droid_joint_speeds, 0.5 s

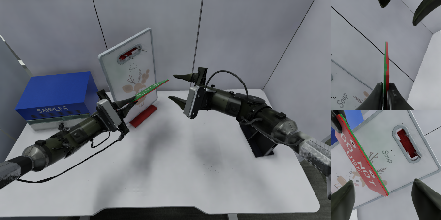R joints 21 90 -63 -75 -35 7, 386 -30 322, 57 81 -16, 52 -20 83, 59. L joints -12 83 -39 46 -48 14, 367 100 279, 71 -70 -5, -51 -46 -73, 5. Camera -11 -10 699, 63 2 -78, 1 -100 -2

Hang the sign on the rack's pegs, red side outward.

[-0.11, 0.32, -0.43, -0.03, -0.27, 0.60, 0.20, -0.01, 0.08, -0.23, -0.03, 0.11, -0.77, 1.00]
